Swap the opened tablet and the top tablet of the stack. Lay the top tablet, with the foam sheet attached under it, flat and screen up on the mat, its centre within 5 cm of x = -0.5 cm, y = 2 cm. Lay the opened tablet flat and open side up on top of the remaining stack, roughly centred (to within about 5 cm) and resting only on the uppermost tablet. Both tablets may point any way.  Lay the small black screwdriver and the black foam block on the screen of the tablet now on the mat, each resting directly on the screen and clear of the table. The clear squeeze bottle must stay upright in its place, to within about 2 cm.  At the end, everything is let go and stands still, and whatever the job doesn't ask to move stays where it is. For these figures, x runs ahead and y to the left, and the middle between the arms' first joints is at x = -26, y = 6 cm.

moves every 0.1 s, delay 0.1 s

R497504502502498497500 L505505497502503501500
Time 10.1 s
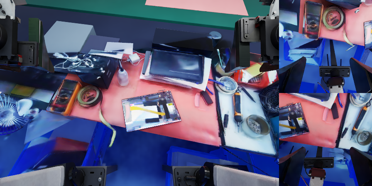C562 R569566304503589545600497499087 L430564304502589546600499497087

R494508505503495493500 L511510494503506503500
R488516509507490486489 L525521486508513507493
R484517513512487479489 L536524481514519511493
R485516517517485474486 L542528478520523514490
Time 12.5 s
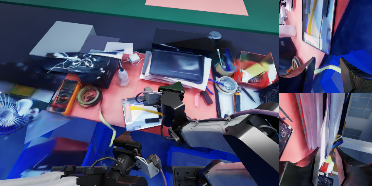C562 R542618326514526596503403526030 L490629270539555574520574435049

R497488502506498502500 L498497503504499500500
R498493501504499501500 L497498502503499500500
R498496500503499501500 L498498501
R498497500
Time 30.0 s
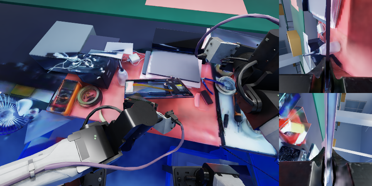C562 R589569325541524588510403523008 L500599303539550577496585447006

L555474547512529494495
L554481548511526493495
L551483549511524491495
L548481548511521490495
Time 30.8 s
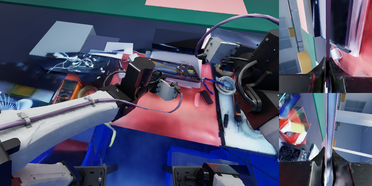C562 R589569325541524588510403523008 L514602334555546570485587454006

L529487533507513493495
L526492524506512494495
L524495517506512494495
L521501508506511495495
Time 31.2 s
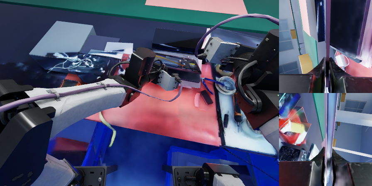C562 R589569325541524588510403523008 L517603344557544570486589456006

L520506503505511495495
L518509500504511496495
L517512497503511496495
L515510495503510497514
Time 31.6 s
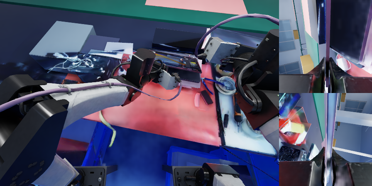C562 R589569325541524588510403523008 L518605346558541570487590458006

L514509494502510497500
L514509493501510498500
L513513492499510499491
L513515492498510500490
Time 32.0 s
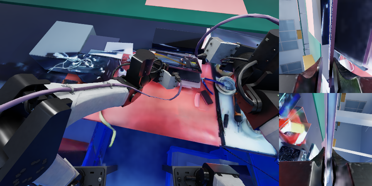C562 R589569325541524588510403523008 L518603347559537572489592462018

L513516491498510500493
L512515491498510500500
L511511492498510500500
L510504494499508500500
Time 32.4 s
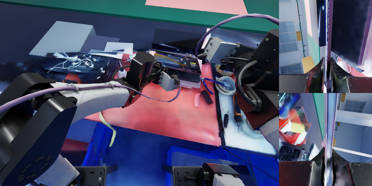C562 R589569325541524588510403523008 L519607346561538570488591461010

L508504495499506499505
L505509495499503500505
L502516496499502500511
L500522495499501501508
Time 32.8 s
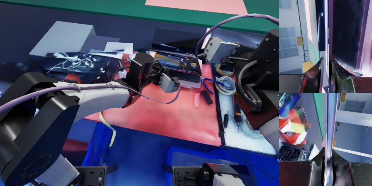C562 R589569325541524588510403523008 L521607345565537566487592462016

L499524496499500501512
L499521496499499500508
L496512492500499500505
L493505486
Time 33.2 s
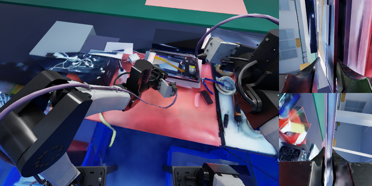C562 R589569325541524588510403523008 L521615344566538565486591461029

L491502481
L491496477
L491493475
L492483477502497498500
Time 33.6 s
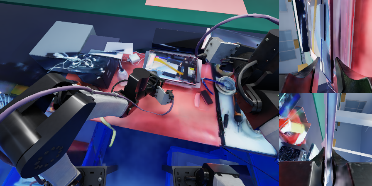C562 R589569325541524588510403523008 L519620338567540563484590460030

L491485482502495499500
L489494484499495500500
L489500490498494501500
L489501494497494502500
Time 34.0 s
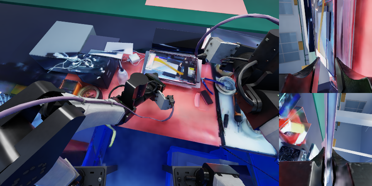C562 R589569325541524588510403523008 L519616332569535563485592464030

L490500497497494502500
L491500497497494502500
L491500497497494502500
L491501497497494502500
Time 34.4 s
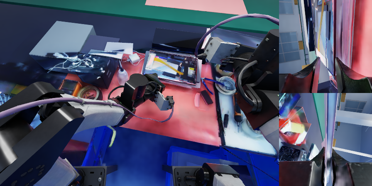C562 R589569325541524588510403523008 L519615332569535564486592465030

L492503497496495502500
L492509497495496502500
L494513497495498503500
L496513497496499503500
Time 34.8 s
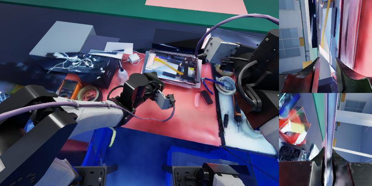C562 R589569325541524588510403523008 L517613332566534567488593464030

L498508498497500502500
L500503499
hold
hold
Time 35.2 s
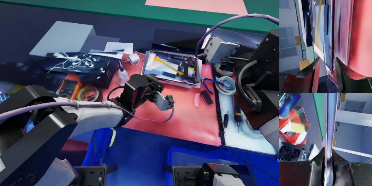C562 R589569325541524588510403523008 L516616331565538566486591461030

L502498501
L502498501
L502498501
L501498501
L501498501
L501498501
L501498501
L501498501
L501498501
L501498501
L501498501
L500491498500498499500
L499483495499496498500
L495464487495491495500
L490449481492486493500
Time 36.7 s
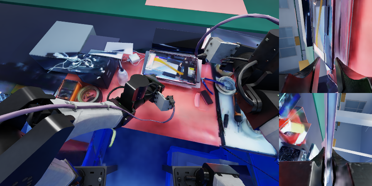C562 R589569325541524588510403523008 L517614330565538566487591460030

R493504496 L473447479488481491500
R485508492499499500493 L457456480485478490500
R468517481497498501493 L435478481480475492500
R451528471495496502493 L424494481477474493500
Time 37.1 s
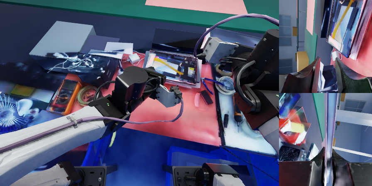C562 R587569325542524588509403522008 L511592323560533573506589455030

R440538460493496503493 L415500482476472493500
R441545454490499503493 L412503480475472492500
R446552451487502501493 L414503477475473492500
R452556449486505500493 L416501475475475491500
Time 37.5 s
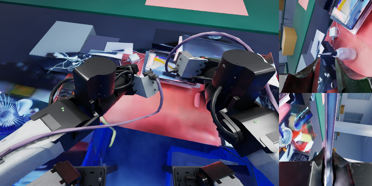C562 R562574318528525593510403523008 L486585318545540580529578445030

R457558449485506498493 L420496474476476489500
R461558450485508496493 L424495472476478488500
R462558455485508493493 L431497470476481487500
R462551459487508492493 L438499469476484487500
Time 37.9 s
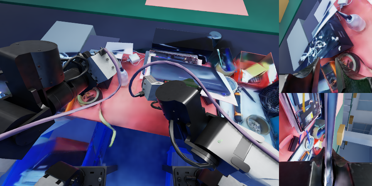C562 R537588307517537591514407534008 L457578314524549584555565447030

R465540464491508492493 L453503471479488488500
R469534469494507492493 L466504474481492489500
R485530474496507489493 L481508480484497490500
R498529478498507486493 L487509484486499491500
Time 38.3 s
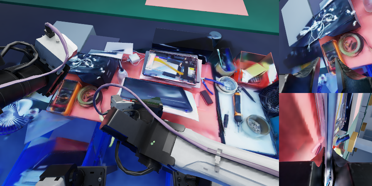C562 R512603298511549586519414547008 L438574309513558580571551452030

R512527482500507484493 L497509488490502494500
R519527485501506482493 L503507492493503496500
R524524487502505481493 L506505495495504497500
R526522489503505481493 L505504496496504498500
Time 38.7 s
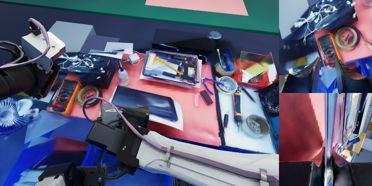C562 R504613294512553584523416550008 L435575306514563577575544451030

R528520489503504481493 L504503497496503499500
R531519489503503480493 L503503498497503499500
R533520490502503482493 L502503498497502499500
R533523490501504483493 L502502498
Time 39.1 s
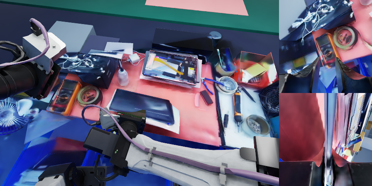C562 R502618293513551585521415548008 L436576305516564575575542448030

R534521490500504484514 L500501499
R535519490499504484500
R537516490498503483500
R540513490497503480489
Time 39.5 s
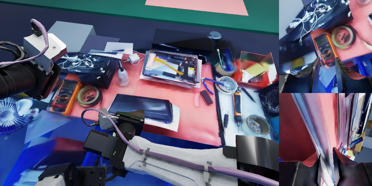C562 R501620293513548587525414545020 L436576305517565574574541447030

R540513490497502479489
R541513489497502478493
R540511490497502478500
R536509491496502480500
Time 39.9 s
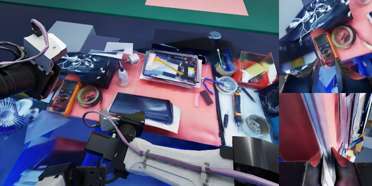C562 R502622292513547587523413544013 L436576305517566574574541447030

R531504493496503483500
R527507493496502485504
R523510492496501486500
R520516491496500487509
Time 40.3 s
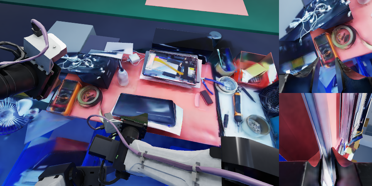C562 R505624291516547587521412543015 L436576305517566574574541447030

R514517491496500488507
R510517491497499489512
R506517491498498491508
R503509486498498493505
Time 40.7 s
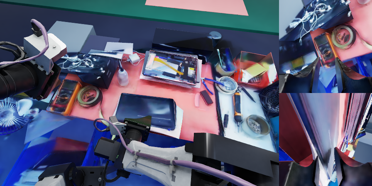C562 R509631289521548585517412545028 L436576305517566574574541447030

R500502481499497493500
R498496476499497493500
R497493473498498492500
R497493473497499493500
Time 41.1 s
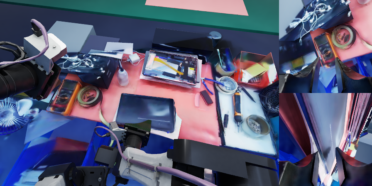C562 R508635285521546586517412543031 L436576305517566574574541447030

R498493472496499493500
R500493474496499492500
R502493477496499491500
R506494484495500490500
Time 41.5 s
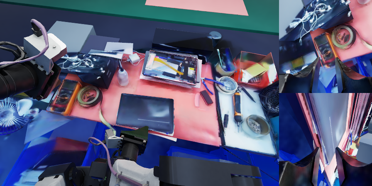C562 R505634279519545587519411542031 L436576305517566574574541447030

R510494489495500489500
R509494491494499489500
R508495492494499488500
R507495492494498488500
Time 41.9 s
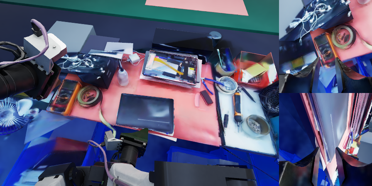C562 R505634277519545587521411541031 L436576305517566574574541447030

R507495492494498488500
R507495492495498489500
R509496494495498489500
R509497496497499490500
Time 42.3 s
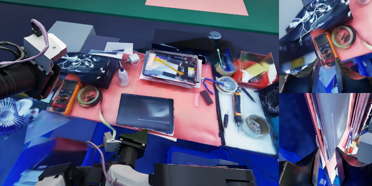C562 R505634276520547586518412544031 L436576305517566574574541447030

R508497499498500492500
R505497500499500495500
R503498500
hold
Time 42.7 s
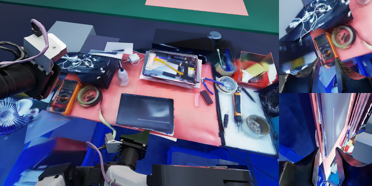C562 R507633275523547585511412546031 L436576305517566574574541447030

hold
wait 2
R506496504499502504500
R512492507498504507500
R528482516495509514500
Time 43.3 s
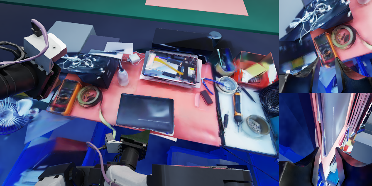C562 R508633275524548585510412547031 L436576305517566574574541447030

R540473524493514522500
R549470531491517528500
R550473533490517530500
R552485534489515530500
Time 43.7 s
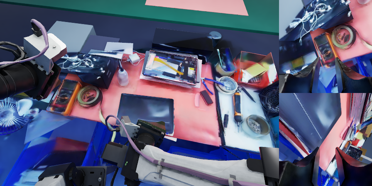C562 R523623282528558576535420549031 L436576305517566574574541447030

R552494536488513529500
R552505538489511529506
R549510542490509530506
R546513546492507531508
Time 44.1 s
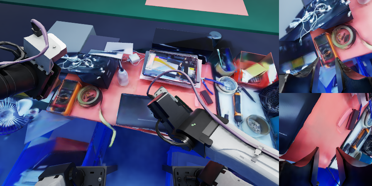C562 R548620292530575559567440543034 L436576305517566574574541447030

R544511550495505533505
R539507556499504533506
R538500564504504532500
R530495561507502527500
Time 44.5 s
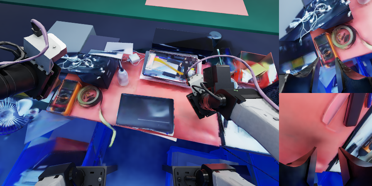C562 R570627299518591537589469533042 L436576305517566574574541447030

R526494554508501522500
R517493541509500517500
R512494530507500513500
R505495520506499509500
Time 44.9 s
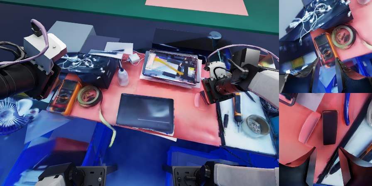C562 R580628311503593537596487526043 L436576305517566574574541447030

R501494516506498506500
R498494513507498504500
R499494513507499503500
R501494514507499502500
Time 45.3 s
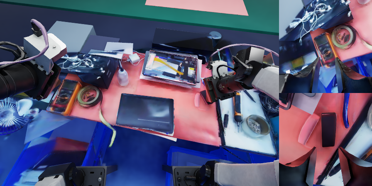C562 R580628312498593536596492526043 L436576305517566574574541447030

R501494514507499502500
R502494513507500501500
R503494512506500500500
R503495511505500499500
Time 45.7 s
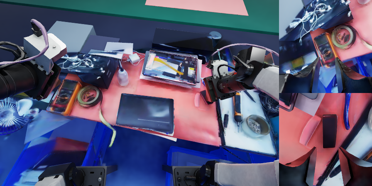C562 R580628313496593537596493527043 L436576305517566574574541447030

R503496509504500499500
R502497506
R501499502
hold
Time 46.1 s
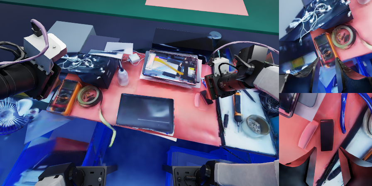C562 R580627315496591541596492526043 L436576305517566574574541447030

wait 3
R501508498497500501500
R501514497495501502500
R502518497494501502500
R501519497494500502500
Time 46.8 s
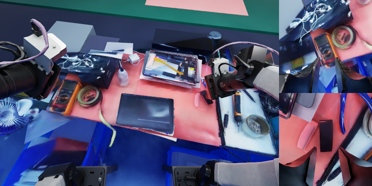C562 R581629315496592540596493526043 L436576305517565574574541447030

R500515499495500502500
R500512500496500501500
R500511500496500501500
R500512499496500501500
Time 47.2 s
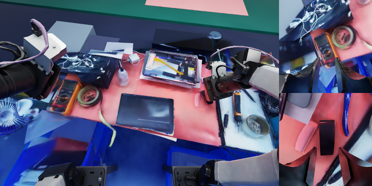C562 R581633315495593535596496526043 L436576305517565574574541447030

R499512499495500502500
R499511499496500501500
R499507498497500501500
R499505497
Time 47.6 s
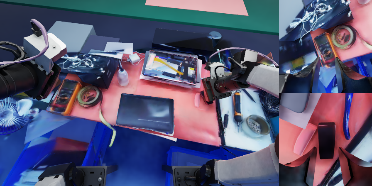C562 R581635315494594533597497526043 L436576305517565574574541447030

R499504497
R499504497
R499504497498500501475
R499504497498500501475
R499503498498500501484
